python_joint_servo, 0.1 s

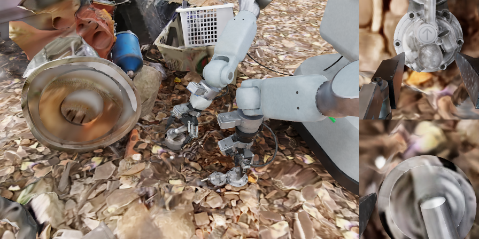R joints -36 58 -41 73 54 -24 26, 500 -141 32, 56 10 -82, 42 -89 18, 101. L joints 14 -65 74 -83 -131 13 -57, 315 58 35, 0 1 -100, -1 -100 -1, 47. Camera 639 672 792, -15 -76 -63, -98 20 0
right.servo_j([-0.634, 1.012, -0.724, 1.278, 0.939, -0.421, 0.445])
right.gripper.move(0.101)
left.servo_j([0.251, -1.128, 1.289, -1.453, -2.289, 0.219, -1.002])
left.gripper.move(0.047)

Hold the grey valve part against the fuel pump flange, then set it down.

right.servo_j([-0.639, 1.014, -0.723, 1.276, 0.942, -0.419, 0.441])
left.gripper.move(0.048)
